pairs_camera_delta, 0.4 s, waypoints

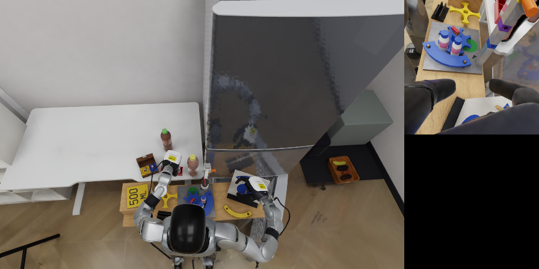R 192 288 1182, -75 21 63, -3 -96 27, 43, tips -19 93 191, -20 150 198, -18 100 111, -38 101 108, -57 105 101. L -143 185 1280, 15 41 90, 15 -91 39, 21, tips 10 102 189, 12 139 193, 12 102 112, 31 108 109, 50 113 101. Camera 1278, 2 -53 -85

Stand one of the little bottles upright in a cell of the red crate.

R: position x=+0 y=+0 z=+0 grip=+6 thumb thumb_x=+0 thumb_y=+0 thumb_z=+0 index index_x=+0 index_y=+0 index_z=+0 little little_x=+0 little_y=+0 little_z=+0 | L: position x=+4 y=+8 z=+8 rotation rx=-0.6 ry=+0.4 rz=+0.6 grip=-21 thumb thumb_x=+0 thumb_y=+0 thumb_z=+0 index index_x=+0 index_y=+0 index_z=+0 little little_x=+0 little_y=+0 little_z=+0
